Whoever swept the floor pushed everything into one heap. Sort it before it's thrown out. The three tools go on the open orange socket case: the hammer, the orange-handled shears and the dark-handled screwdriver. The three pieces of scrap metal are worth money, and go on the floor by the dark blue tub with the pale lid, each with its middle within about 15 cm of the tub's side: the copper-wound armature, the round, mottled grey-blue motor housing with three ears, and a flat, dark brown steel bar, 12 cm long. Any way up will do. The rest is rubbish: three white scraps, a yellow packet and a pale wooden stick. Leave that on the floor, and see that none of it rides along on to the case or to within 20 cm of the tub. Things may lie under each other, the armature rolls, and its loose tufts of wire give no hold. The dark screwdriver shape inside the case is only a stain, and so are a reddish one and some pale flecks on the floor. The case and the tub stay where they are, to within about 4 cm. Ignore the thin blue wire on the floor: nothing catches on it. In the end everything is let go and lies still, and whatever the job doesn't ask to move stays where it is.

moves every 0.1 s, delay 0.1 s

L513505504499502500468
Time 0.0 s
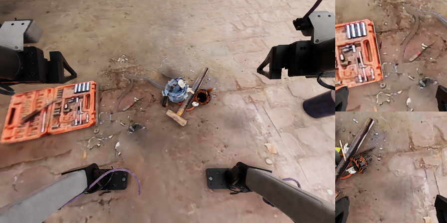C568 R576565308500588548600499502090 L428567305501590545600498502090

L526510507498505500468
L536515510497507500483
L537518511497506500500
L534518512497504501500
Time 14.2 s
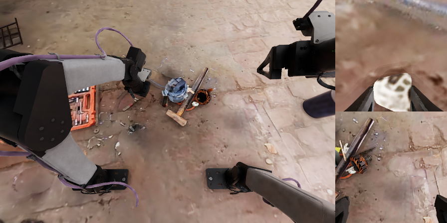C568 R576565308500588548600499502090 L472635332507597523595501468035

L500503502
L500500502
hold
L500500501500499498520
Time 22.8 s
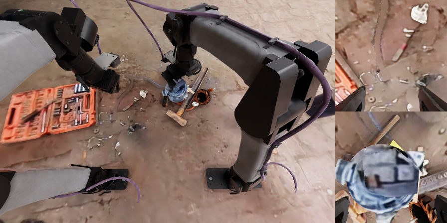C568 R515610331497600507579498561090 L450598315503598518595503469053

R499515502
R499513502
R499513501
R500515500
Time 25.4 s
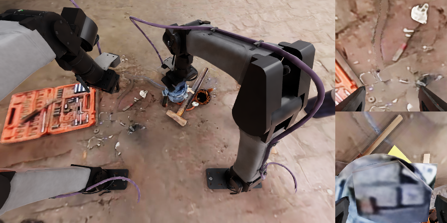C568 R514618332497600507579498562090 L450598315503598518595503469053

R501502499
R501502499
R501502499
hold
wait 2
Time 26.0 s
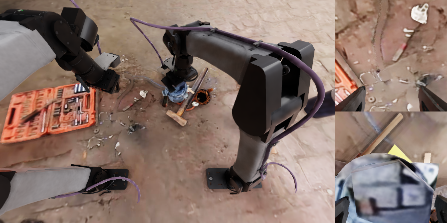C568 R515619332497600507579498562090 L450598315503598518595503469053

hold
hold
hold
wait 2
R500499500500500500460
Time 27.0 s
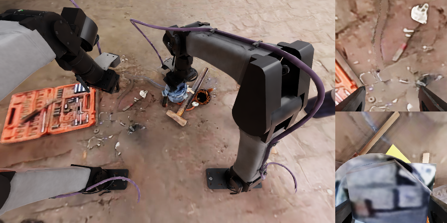C568 R515619332498600508579497562073 L450598315503598518595503469053

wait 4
R499498500
R499499499
R498484502501500502490
R496470504503500503490
R496456505504500503490
R495445506505500504490
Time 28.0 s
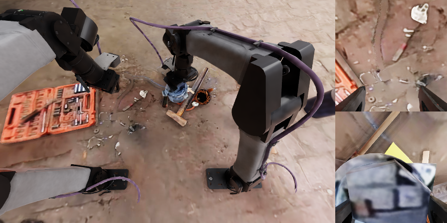C568 R515617332499600506579497562073 L450598315503598518595503469054

R497440505505500504490
R499439501503501503490
R510446495501504502490
R520453490500507501490
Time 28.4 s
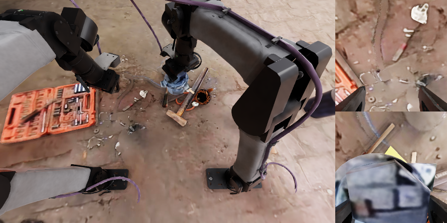C568 R514602334496599511579496561073 L450598315503598518595503469054

R531467485498511501490
R541471484499515501490
R545470486503517502490
R545467485505517503490
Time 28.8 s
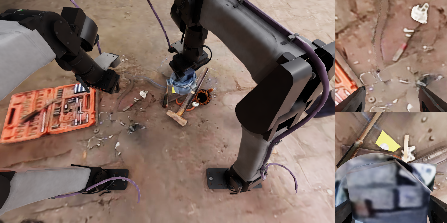C568 R523599331500600504584498554073 L450598315503598518595503469054

R543467485507517503490
R542470487507517503490
R542474488507517503490
R542477490507517502490
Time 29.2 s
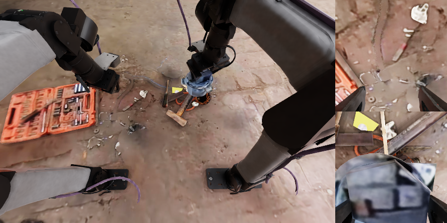C568 R538595326501600503592498539073 L450598315503598518595503469054

R542479490507517502490
R541479490507517502490
R541481490508517502490
R541482490508517501490
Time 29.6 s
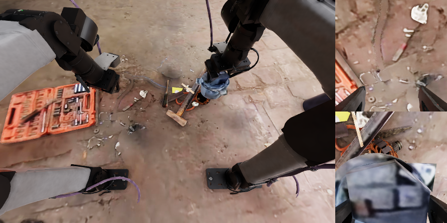C568 R552594322501600502598498522073 L450598315503598518595503469054

R541485490507516501490
R540487490507516501490
R540490490507516500490
R540491490507516500490
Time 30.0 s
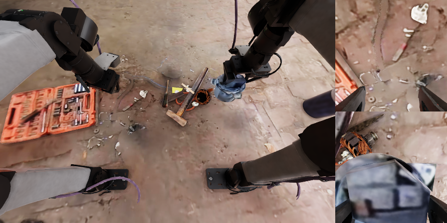C568 R566594318502600501600498504073 L450598315503598518595503469054

R540491490507516500490
R540492491508516500490
R540493491507516499490
R539494491507515499490
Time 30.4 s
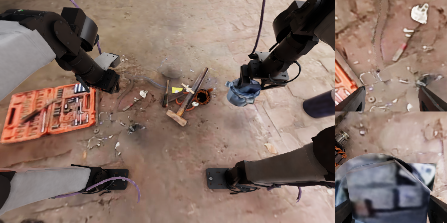C568 R580596314502600500599498486073 L450598315503598518595503469054

R536493493507514499490
R532493494508512499490
R527492496507510498490
R516490499507506498490
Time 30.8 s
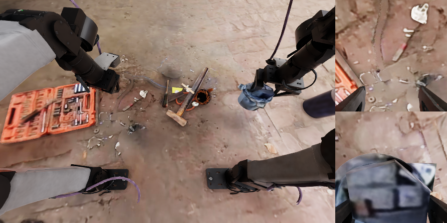C568 R592599310502600500596498471073 L450598315503598518595503469054

R513489500507504498490
R512489499507504498490
R513490498506504499490
R513490498506504498490
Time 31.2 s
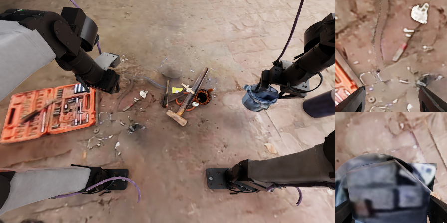C568 R596600309502600501594499465073 L450598315503598518595503469054

R510489500506503498490
R509490501506503498490
R509490500505503498490
R510491500505503498490
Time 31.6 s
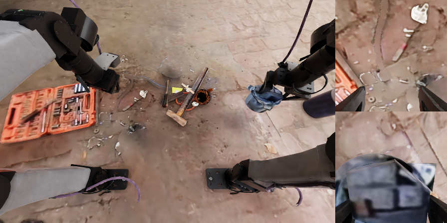C568 R599600308502600501592499462073 L450598315503598518595503469054

R507491500505502499490
R505491502505501499490
R503491502505500499490
R502491503505500499490
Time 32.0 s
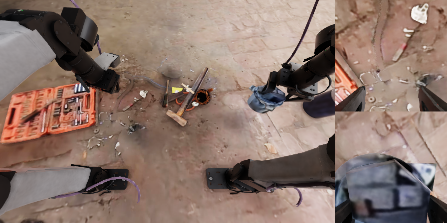C568 R601600307502600501591499459073 L450598315503598518595503469054

R501491503505500499490
R501491503505500498490
R501491503505500498490
R501491503505500498490
R501490503505500498490
R501490503505500498490
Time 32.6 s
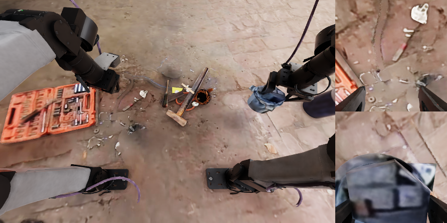C568 R601600307502600502591499459073 L450598315503598518595503469054

R501490502504500499490
R501490501504500499490
R501490501504500499490
R510493499505503498490 L513504499498501501500
R519496497506506498490 L526507499498502501500
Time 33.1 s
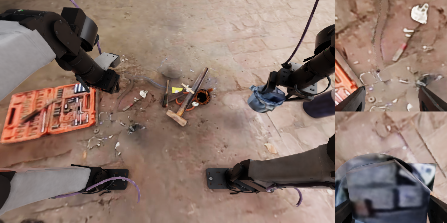C568 R601600308502600502591499459073 L450598315503598518595503469054

R526498495506509497490 L537510499497503501500
R529499495507510496490 L540511500497502501500
R529498496507509496490 L538511501497500501500
R530499497507509496490 L537509503498499501500
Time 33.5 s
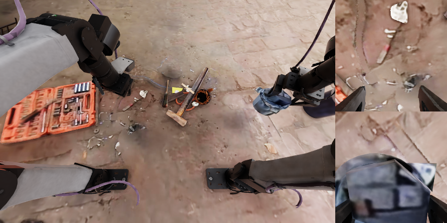C568 R609602305503600504587499451073 L462602313503599513592502462054

R531498497507510495490 L537508504499499501500
R530500498507510495490 L538508504499499501500
R530502498506510496490 L539509504499499501500
R531503498506510496490 L539510504499499501500
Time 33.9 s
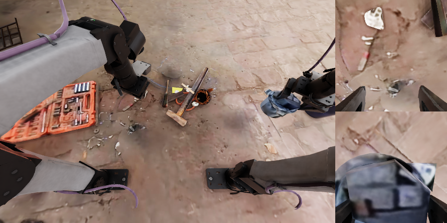C568 R617604302506600507581499442073 L475605312503600509591501459054

R532504499506510496490 L539510504499500501500
R532506499505511496490 L539510503
R532507500505511496490 L539510503499500501500
R533506500505511495490 L539510502499500501500
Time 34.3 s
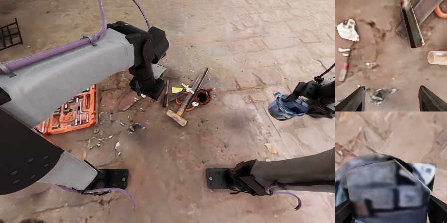C568 R625606299508599508575499434073 L488608312503600506589501455054

R534505499506511495490 L539511503498500501500
R535505499506512494490 L538511501498500502500
R536505498505512494490 L537512499497501502500
R536505499505512494490 L537512497497501502500
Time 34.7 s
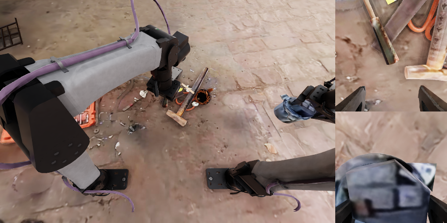C568 R634609297511599509567499426073 L502612313503600505588500452054

R527502501504508495490 L524509497497500502500
R527499502505508494490 L521508497497499502500
R527496503505507493490 L519507497496499502500
R529496503505508493490 L522508497497500502500
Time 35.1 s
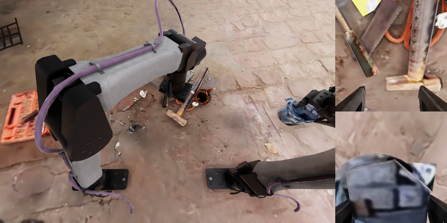C568 R639612295512599509561499421073 L511614313502600504587500450054

R525495504504507494490 L515508496497500502500
R524494505504506494490 L512508494497500502500
R523491506505505493490 L510506495497499502500
R525488507505505492490 L511506497497499501500
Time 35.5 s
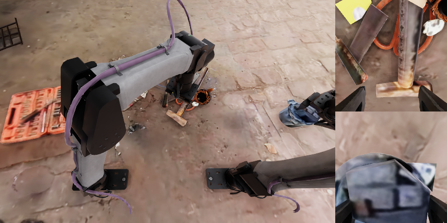C568 R642615293512599508557500418073 L517615313501600503586500449054

R525488506505505492490 L511506497497500502500
R524489506505505493490 L509507495497500502500
R523489506504505493490 L509507496497500502500
R523489506504505493490 L508507495497499502500
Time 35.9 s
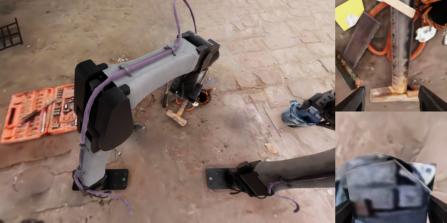C568 R645615293514599509555500416073 L520616313501600503585500448054

R522488507504504492490 L508506496497499501500
R520488507504503492490 L505506496497499501500
R519487506504503493490 L502505496497499501500
R518488506504503493490 L501504496
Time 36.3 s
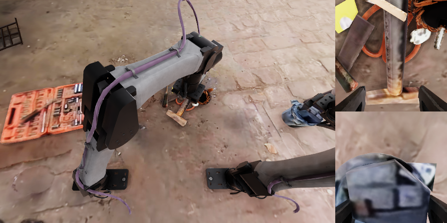C568 R646616293514599509554500416073 L522617313501600502585500448054

R518488506504503493490 L501504496
R517488507504502493490 L501504497
R517488507504502493490 L501504497
R517488507504502493490 L501504497
R516488506504502493490 L501505497
R516488506504502493490 L501505497
R516488506504502494490 L501505497
R516488506504502494490 L501505497
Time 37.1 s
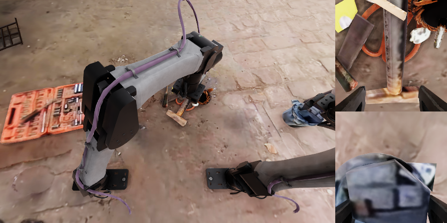C568 R646616293515598509553500415073 L522617313501600501585500448054

R516488506503502494490 L501505497
R515488506503502494490 L501504497
R515488507504502494490 L501502498
R515487506504502494490
R515488506504502494490
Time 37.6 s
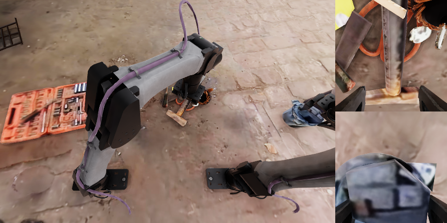C568 R647616293515598509553500415073 L523618312500600500586500449054

R515487506504502494490
R515488506503502494490
R515488506503502494490
R515495507504502494490 L500511500
R515502507504502494490 L500522499
R515508507504502494490 L500530499
R513512505503502494490 L501531499
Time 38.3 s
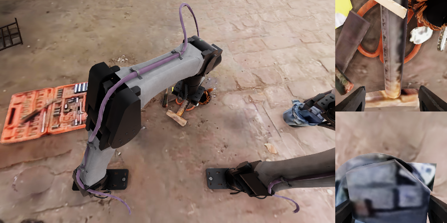C568 R647616293516598510553500415073 L522621312499600499586500449054

R512512504502502495490 L504525502
R512506505503502495490 L504518503
R514502506503502494490 L503516502
R514500506503502494490 L502515501
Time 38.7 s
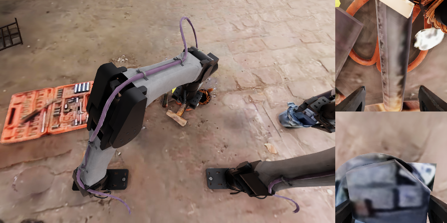C568 R647622293515598509553500415073 L522627311499600499586500449054

R513501505503502494490 L500516500
R512503505503502495490 L500516499
R511503504503502495490 L500516499
R511504504502502495490 L500515499
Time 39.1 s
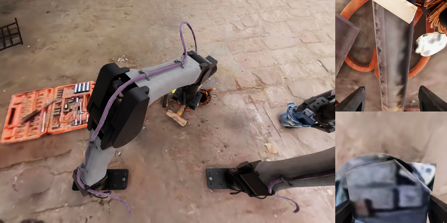C568 R648622293516598510553500415073 L523630312500600500586500449054

R511506504502502495490 L500514499
R511505504502502495490 L499511499
R511505504502502495490 L499509499
R511505504502502496490 L499507499
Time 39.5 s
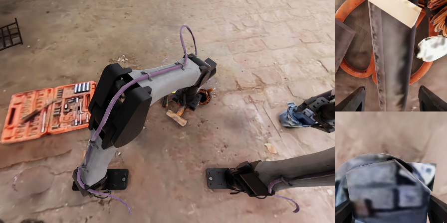C568 R648622293516598510553500415073 L523632312500600500586500449054

R511505504502502496490 L499507499
R511505504502502495490 L498507498
R511505504502502495490 L498507498
R511505504502502496490 L498506498
R511505504502502496490 L498506498
R511505504502502496490 L498506498
R511505504502502496490 L498506498
R511505504502502496490 L498506498
R511505504502502496490 L498506498
R511505504502502496490 L498506498
R510505504502502496490 L498505498
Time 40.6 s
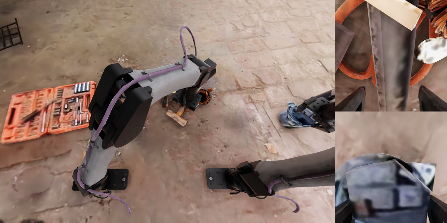C568 R648622293517598510553500415073 L523633312500600500586500449054

R509505503502501496490 L499503500
R508505503501501497490 L500502500
R508505502501501497490
R508504502501501497490
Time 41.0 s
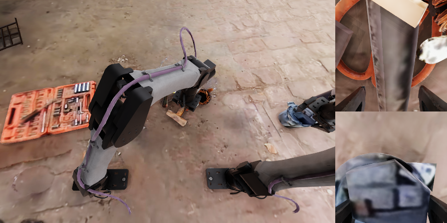C568 R648623294518598511552500415073 L523634312500600500586500449054

R508504502501501497490
R508505502501501497490
R508504502501501497490
R508504502501501497490
R508505502501501497490
R508504502501501497490
R508504502501501497490
R508505502501501497518 L500500500500500501460
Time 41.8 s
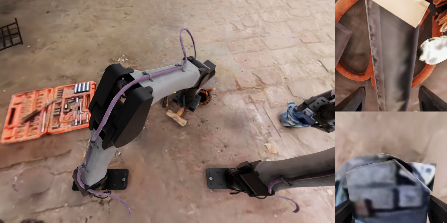C568 R648623294518598511552500415073 L523634311500600500586500449054

R508505502501501497518 L500500500500500501460
R508504502501501497517 L500500500500500500464
R503504499 L499500500500500500470
R499504497 L500500500500500500470
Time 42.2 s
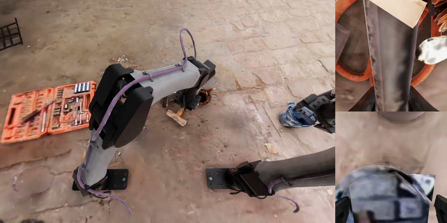C568 R651623295522597514552500415089 L523634311500600499586499449030

R498505495498501502500 L499499500500500501470
R497505495497501502500
R497505495497501502500
R497505495497501502500
R497505495497501502500
R497505495497500502500
R497504495498500502500
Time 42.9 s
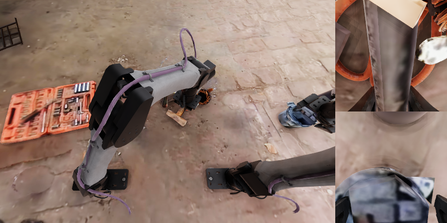C568 R651623295522597514552500414089 L523634311500600499586499449030

R495495495 L502486502502500499490
R493488494 L504472505503500497490
R492480494 L506459506504500496490
R491473493 L508446507506500494490
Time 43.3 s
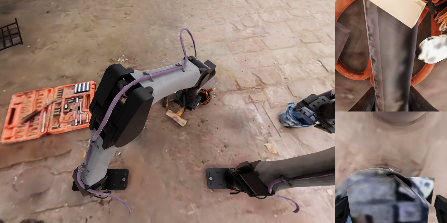C568 R651623295522597513551500414089 L522633311499600498586500449030

R490466493 L510436509507500493490
R492459496 L511429511508500491490
R492457498 L510423512509500491490
R490459500 L506422510508500491490
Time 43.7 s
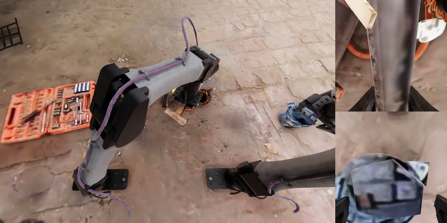C568 R648618293519597511551500414089 L522624310497600496586501449030

R485464501501500499500 L492429506507501493490
R482467504 L480437503506502494490
R478471507501499501500 L467448501506503494490
R477473509 L459451503507504493490
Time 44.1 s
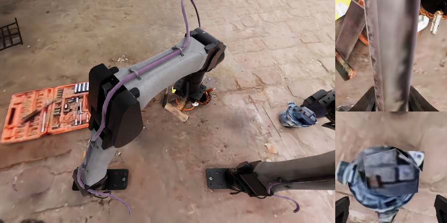C568 R645612294519598511551500414089 L520614309496600495585501448030

R477476510 L457452507509504491490
R477477511502500500500 L461454510511505490490
R477479510 L466459511512506489490
R477481509502501501500 L467463511512507490490
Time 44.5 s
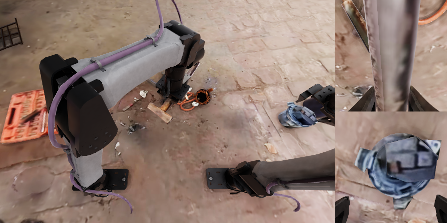C568 R639609297517598511552501415089 L504610307493599491585501447030

R476481509 L466466511512507490490
R475482509502501501500 L465467511512507490490
R474482509 L464469511512507491490
R474483509502501501500 L464470511512507491490
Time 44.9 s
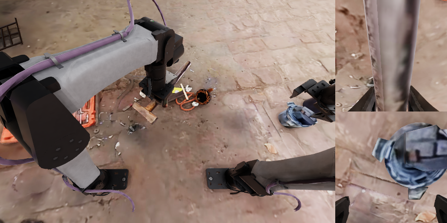C568 R632607301515598512552502415089 L491608306494599490583499444030

R474484508 L465473510513508492490
R474485507501501502500 L464476510513508492490
R475485507 L464479509512508493490
R475485507501501502500 L463481510512508493490
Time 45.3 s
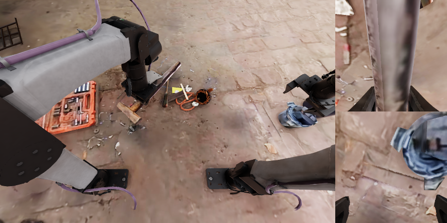C568 R625606305513598512552503415089 L477607305495599490581498441030

R475483508 L463483511512508493490
R475482508503500501500 L463484510512508494490
R476480509503500501500 L463486510513508494490
R476480509503501501500 L464487510513509494490
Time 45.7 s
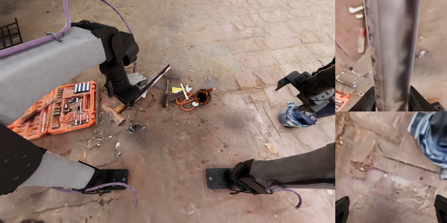C568 R618605308511599511552504415089 L463609304496599489579496439030

R475481510503501502500 L464489509513509495490
R475481511504501502500 L464489510512509495490
R482481507504501501500 L477487511513508496490
R483482506504501501500 L479487512513508496490
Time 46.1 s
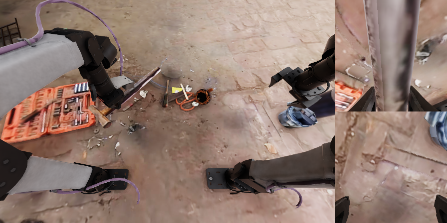C568 R612604312509599511552505415089 L450611302497599488577494437030

R485481506504500501500 L481487512513508496490
R484480507504500501500 L480487511512507495490
R487481505504500500500 L485485511512505496490
R488482504503500500500 L489485510512505496490
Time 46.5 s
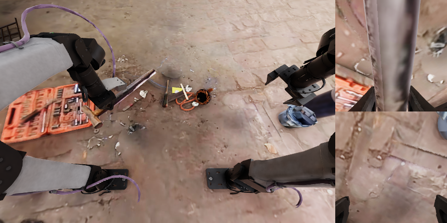C568 R608604314508599512551506414089 L442612302498599488575494434030

R489483502503500501500 L492485510512505496490
R489483503503499500500 L491485509512505496490
R490484503503499500500 L491485509512503497490
R490484503503499500500 L492484510512503497490
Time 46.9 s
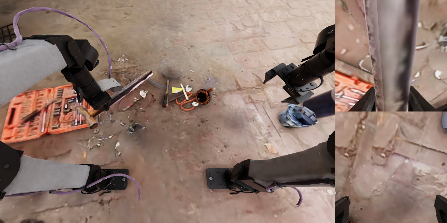C568 R606603315508599512551506414089 L439613302498599488573494432030

R491484503503499500500 L493484510512503497490
R491484502503499500500 L493484510512503497490
R491484502503499500500 L493485510512503497490
R492485501503499501500 L496484510511503497490
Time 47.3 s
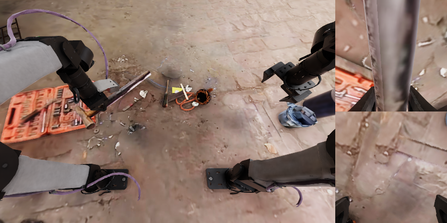C568 R605603315508599512551506414089 L436614302498599489572494431030

R494485501503499500500 L499483510511502497490
R495485500503499500500 L501483510511502498490
R495485500503499500500 L501483510511502498490
R495485500503499500500 L501483510511501498490
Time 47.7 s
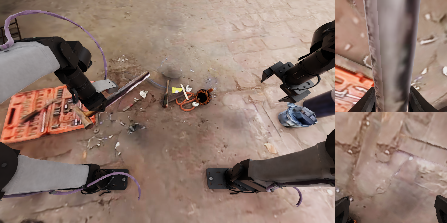C568 R604603316507599512551507414089 L435614302498599489572493431030

R495485500503499500500 L501483510511501498490
R495485500503499500500 L501483510511501497490
R495485500503499500500 L501483510511501497490
R496486501503499500500 L501483511512501498490
R497490500 L501483510511501498490
R498496500 L501483510511501497490
